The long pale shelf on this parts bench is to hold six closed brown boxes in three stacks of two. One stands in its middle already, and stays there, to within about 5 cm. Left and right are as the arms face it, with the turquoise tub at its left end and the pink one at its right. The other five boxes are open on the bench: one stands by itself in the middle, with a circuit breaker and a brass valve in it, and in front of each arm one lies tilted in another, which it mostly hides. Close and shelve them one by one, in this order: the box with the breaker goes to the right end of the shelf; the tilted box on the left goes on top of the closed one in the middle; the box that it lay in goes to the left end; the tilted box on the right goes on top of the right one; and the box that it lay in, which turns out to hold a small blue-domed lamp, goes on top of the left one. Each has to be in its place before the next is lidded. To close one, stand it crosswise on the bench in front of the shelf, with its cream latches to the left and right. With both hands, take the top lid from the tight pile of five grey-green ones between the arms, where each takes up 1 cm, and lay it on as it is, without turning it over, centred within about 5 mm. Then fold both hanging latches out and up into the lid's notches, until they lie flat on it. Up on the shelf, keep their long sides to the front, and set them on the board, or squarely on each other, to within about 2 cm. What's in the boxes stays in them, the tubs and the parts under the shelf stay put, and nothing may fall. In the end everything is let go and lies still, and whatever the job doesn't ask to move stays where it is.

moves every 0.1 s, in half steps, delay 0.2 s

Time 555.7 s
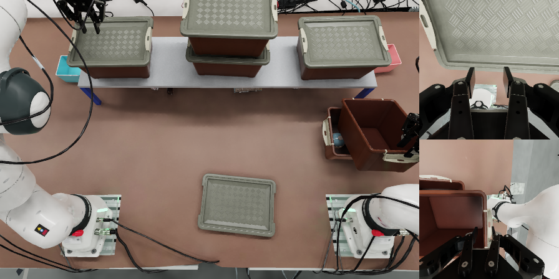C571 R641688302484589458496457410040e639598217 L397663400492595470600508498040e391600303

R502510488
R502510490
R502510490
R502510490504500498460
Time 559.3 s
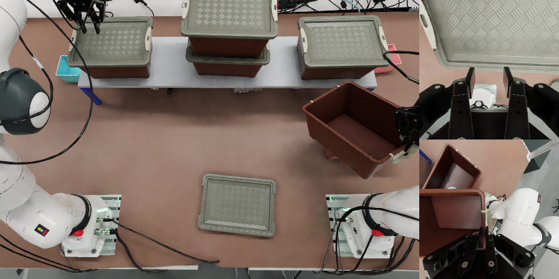C571 R618658296507593463551465422011e649602212 L397663400492595470600508498040e391600303

R362564517515430530490
R360568525513432530490
R359570531511434528490
R363576546508442526490
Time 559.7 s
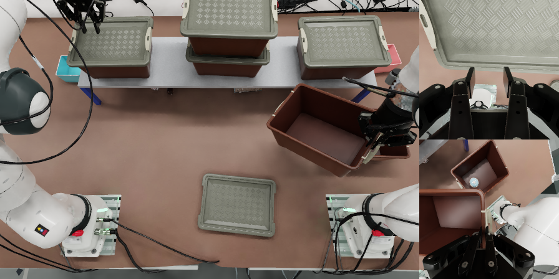C571 R602667301508597476578479441011e653601215 L397663400492595470600508498040e391600303

R367582554504450524490
R375592564500458522490
R381598568498464520490
R383602572496466520490
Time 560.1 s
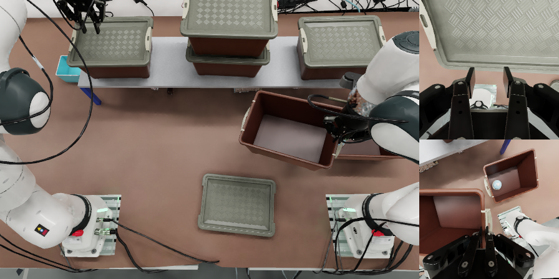C571 R586680310505599486593490465011e653596224 L397663400492595470600508498040e391600303

R381602574496468520490
R379600574494470518490
R377596576494472518490
R381592572496474516490
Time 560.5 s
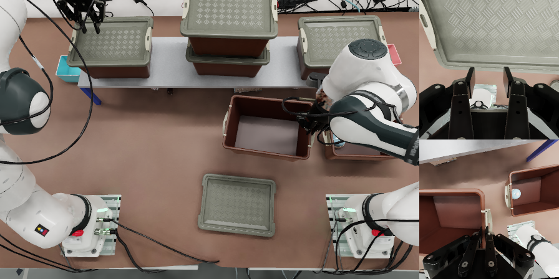C571 R574697323501599488598496482011e643588242 L397663400492595470600508498040e391600303

R389590566496476516490
R411578544496482512490
R432564527496488510490
R452544509498494508490
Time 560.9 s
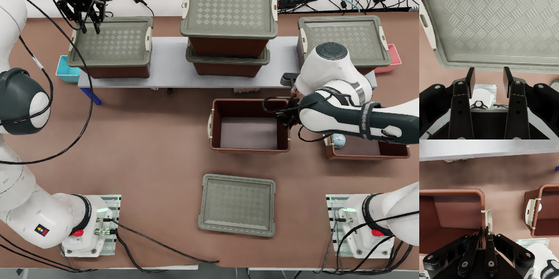C571 R562714334498599488600502494011e631586263 L397663400492595470600508498040e391600303

R462528501500496506490
R468508495500498506490
R470494495502498506490
R472486495502498506490
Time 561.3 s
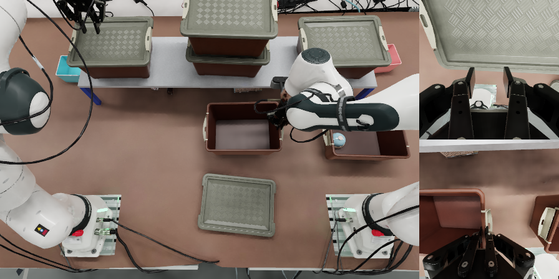C571 R558723337497599486600503497011e625587273 L397663400492595470600508498040e391600303

R474486496502498506490
R474486494
R474486494
R478486494
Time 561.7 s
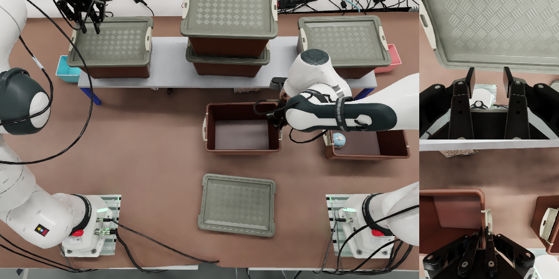C571 R558724337497599486600503497011e624588274 L397663400492595470600508498040e391600303

R484488494
R490492496
R496494496
R500496498
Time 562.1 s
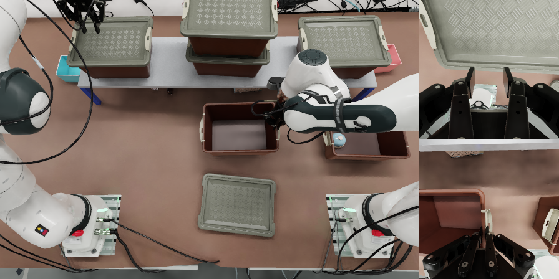C571 R555723336496599487600504498011e624588274 L397663400492595470600508498040e391600303

R502496498
R504498498
R504500498
R506500498
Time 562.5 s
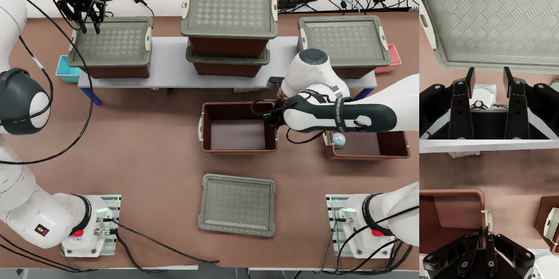C571 R554722336494599487600505498011e624587273 L397663400492595470600508498040e391600303

R506502498
R506502498
R506502498
R506502498
R504500498
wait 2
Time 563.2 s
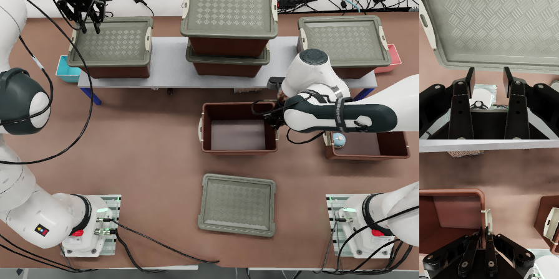C571 R554722336494599486600505498011e624587273 L397663400492595470600508498040e391600303

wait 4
R502508500
R502516500
R500522498 L529518465502502500500
R498526500 L557536427
R494530502 L582552391504504500500
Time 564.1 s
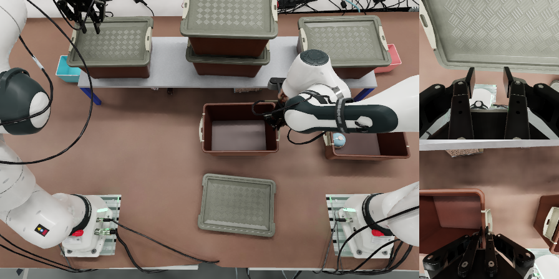C571 R555723335495599486600505498011e624587273 L397664400492595470600508499040e391599302

R492534504 L588558368506506500500
R490538504 L585560360506508500500
R488540504 L577560357506508500500
R486542504 L571562361506508502500
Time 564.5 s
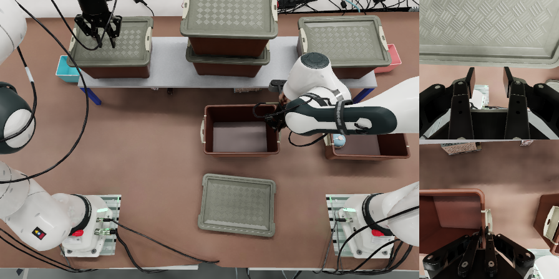C571 R556725335495599486600505498011e624587273 L411671388493596472600506498040e389593292

R486542504 L568564367508508502500
R486534504 L568564371508508502495
R486528504 L568562375508506502495
R488524502500500500525 L568562379508506502494
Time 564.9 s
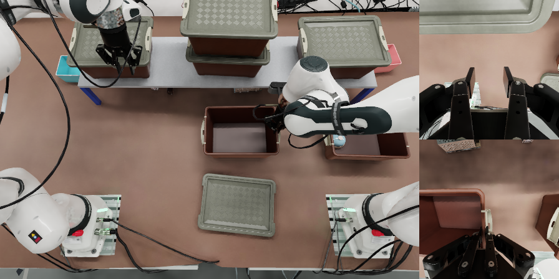C571 R556728335495599486600505498011e623588275 L426680368494596474600505496040e383588279

R488522502500500500525 L568560383510506502500
R490496506498500500525 L568560385510506502500
R490470508498500500516 L570558387508506502500
R492448502500500500500 L572558387508506500500
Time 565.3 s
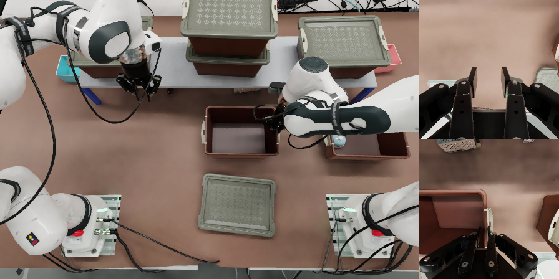C571 R556728335494599487600505498027e623588275 L440689349493597477600505494034e379586270

R496430492 L576556387508506498500
R501436452506502496500 L582556387506506498500
R502448414510504496500 L584556386504506498500
R500470366516508494500 L584556388504504498500
